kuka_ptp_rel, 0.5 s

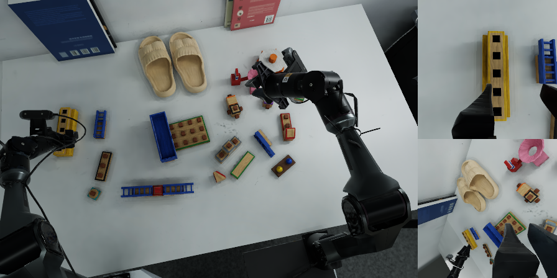R joints 4 102 -92 27 55 47, 448 -179 228, 44 42 -79, -63 -48 -61, 27. L joints 20 114 -83 -26 40 46, 474 401 77, 47 -12 -88, -20 -98 2, 72. Camera 118 13 930, 29 -6 -96, -19 -98 0

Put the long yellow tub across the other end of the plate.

R: GRIP(26.6)
L: PTP_REL {A1 1.72, A2 0.07, A3 1.30, A4 -1.41, A5 -1.42, A6 3.37}
L: GRIP(72.8)
